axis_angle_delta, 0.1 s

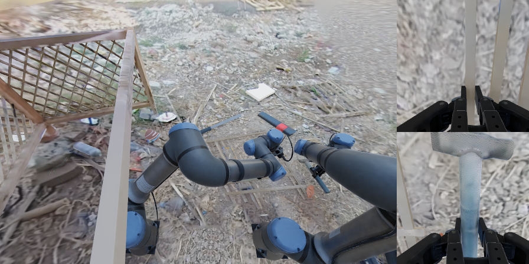R 325 -661 46, -10 -10 -99, 22 -97 7, 26. L 399 -342 15, 0 -1 -100, -98 -21 0, 14. Camera -102 22 920, 65 3 -76, 3 -100 -1

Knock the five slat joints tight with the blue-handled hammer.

right position: 0.0 0.0 -1.5; rotation: 0.60 0.76 -0.25 0.2; gripper: 0.0
left position: 0.0 0.0 0.0; rotation: 0.81 0.55 -0.18 0.1; gripper: 0.0
